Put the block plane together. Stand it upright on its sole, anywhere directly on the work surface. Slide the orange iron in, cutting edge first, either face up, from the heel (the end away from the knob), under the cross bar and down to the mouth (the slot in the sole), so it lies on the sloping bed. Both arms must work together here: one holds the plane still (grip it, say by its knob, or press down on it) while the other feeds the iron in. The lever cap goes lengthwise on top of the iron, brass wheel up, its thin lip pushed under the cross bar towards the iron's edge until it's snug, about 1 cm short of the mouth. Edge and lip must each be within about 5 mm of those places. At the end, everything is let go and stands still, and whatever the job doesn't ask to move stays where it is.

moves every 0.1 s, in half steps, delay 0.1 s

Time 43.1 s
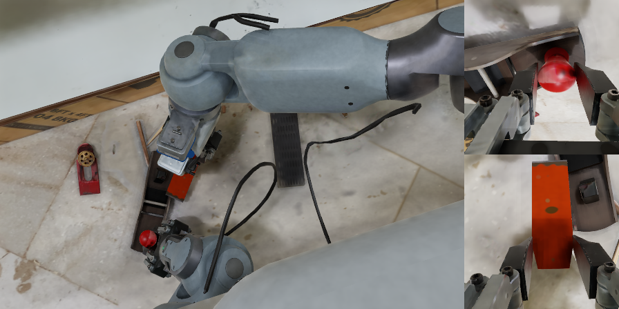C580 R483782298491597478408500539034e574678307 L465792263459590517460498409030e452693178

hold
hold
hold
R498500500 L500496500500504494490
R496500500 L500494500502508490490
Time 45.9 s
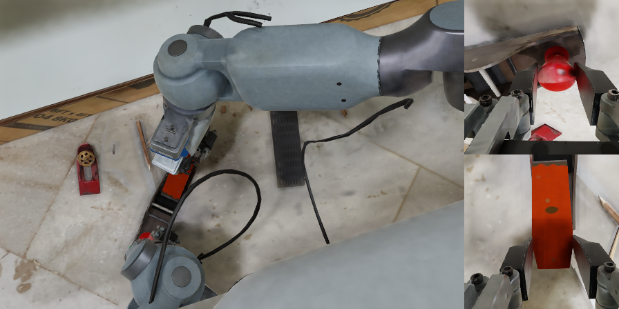C580 R481782298491597478408501540034e572677308 L465793262480596520438503422030e438686174

L502508494
L502506494
L502506494
L502506494
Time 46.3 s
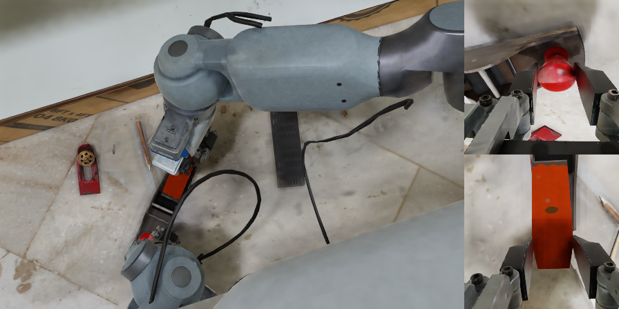C580 R481782298491597477408501540034e571677308 L465793261480596520438503422030e438686174

L502504494
L502504494
L502504494
L502504494
R494502502 L502504494
R488504501502500498490 L502504496
R492502502 L502504496
R498506498 L502504496
R502512500 L502504494
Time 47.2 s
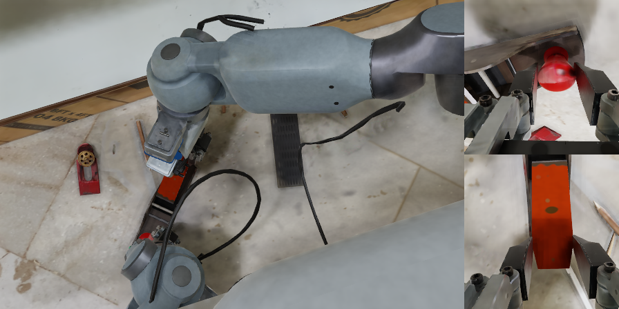C580 R479783298491597478408501540034e569678308 L465793261480596520438503422030e438686174

R500512498 L502504494
R500512494 L502504496
R500512492 L502502496
R500510492 L502502496
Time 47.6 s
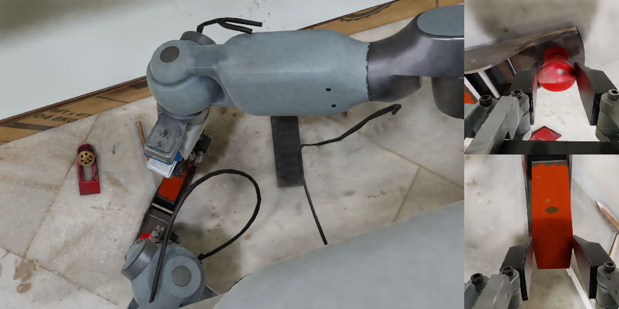C580 R479785297491597478408501540034e569678307 L465793261480596520438503422030e438686174

R498510492 L502504496
R496510492 L502504496
R498508492 L502502496
R498508490 L502502496
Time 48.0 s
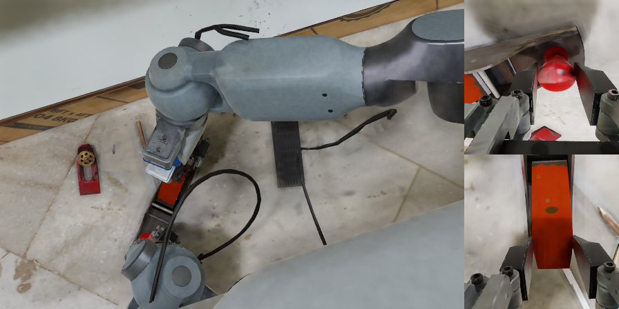C580 R478787295491597478408501540034e568679306 L465793261480596520438503422030e438686174

R498508490 L502504496
R498506490 L502504496
R496506490 L502502496
R496508490 L502502496
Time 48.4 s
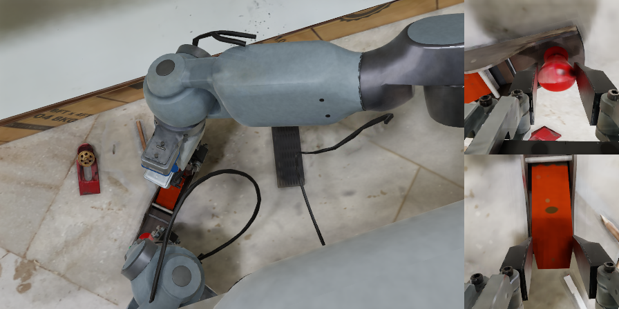C580 R477788294491597478408501540034e567680305 L465793261480596520438503422030e438686174

R497508488 L502504496
R498508490 L502504496
R496506490 L502502496
R498504492 L502502496
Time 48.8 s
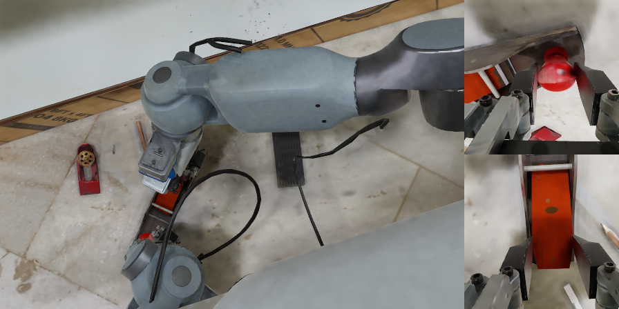C580 R476789292491597478408501540034e566681304 L465793261480596520438503422030e438686174

R498504494 L502504496
R500506494 L502504496
R498508490 L502502496
R498508490 L502502496
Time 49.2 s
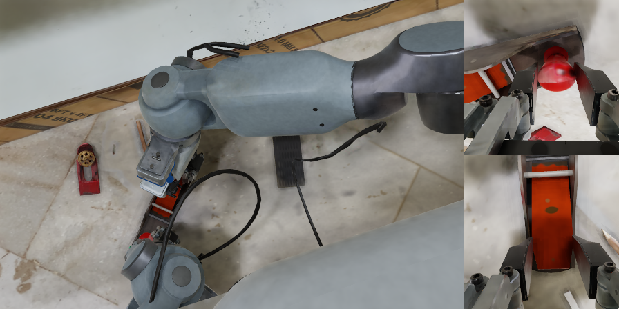C580 R475790290491597478408501540034e565681303 L465793261480596520438503422030e438686174

R498504492 L502504496
L502504496
L502502496
L502502496
L502504496
L502504496
L502502496
L502502496
R500500498500500500514 L502504496500500500521
R500500498500500500513 L502504496500500500521
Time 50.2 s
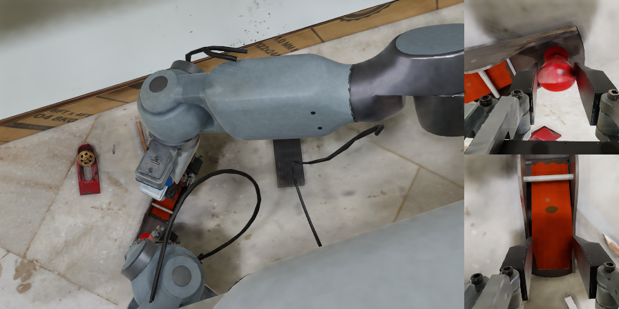C580 R475791289492597479408501540034e564682303 L465793261480596520438503422031e438686174

R502500498500500500511 L502502496500500500518
L500498500500500500506
hold
R502502504
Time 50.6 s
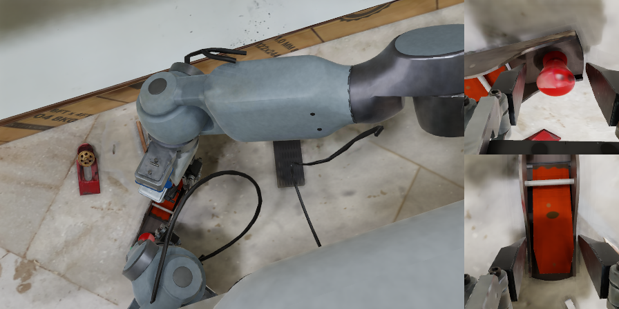C580 R475790289491597478408501540045e564682303 L465794261480596519438503422050e438686174

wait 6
R504478508 L500468498
R505454514 L502436498502498502500
R505442522 L500438510502492496500
R503442520498498504500 L497454516500486490500
